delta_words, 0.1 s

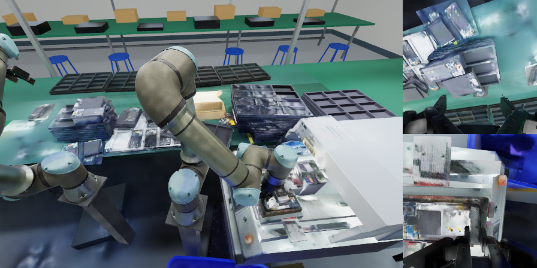R 280 762 384, 1 100 0, -99 1 -15, 19. L -816 385 766, 9 87 48, -98 0 18, 88. Camera 1566, 0 69 73, 100 1 0

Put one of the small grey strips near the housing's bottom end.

R left 1 away 1 tipaway 0 close 15 L right 0
